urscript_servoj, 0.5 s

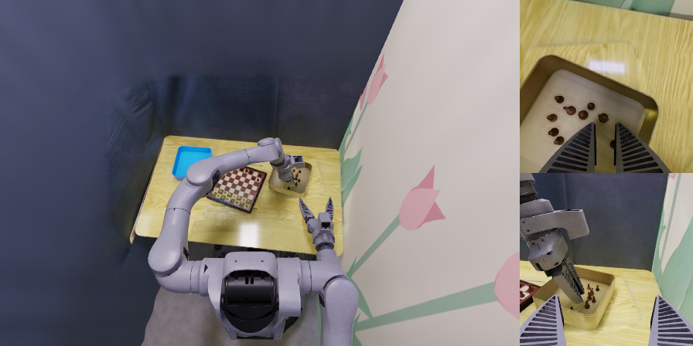R joints -144 4 8 -167 4 -23 7, 354 -258 172, 93 0 -36, 1 -100 1, 119. L joints -12 2 92 -69 -49 59 -38, 504 -182 53, 2 -34 -94, -100 -8 1, 25. Camera -95 -33 1272, 47 1 -88, 0 -100 -1
servoj([-2.5209, 0.0706, 0.1451, -2.9082, 0.0645, -0.4055, 0.1174]) # right
rq_move(2) # right
servoj([-0.2113, 0.0312, 1.6094, -1.1986, -0.8481, 1.0356, -0.6569]) # left
rq_move(203) # left

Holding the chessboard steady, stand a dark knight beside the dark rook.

servoj([-0.2107, 0.0083, 1.6258, -1.1645, -0.8589, 1.0130, -0.6451]) # left
rq_move(201) # left
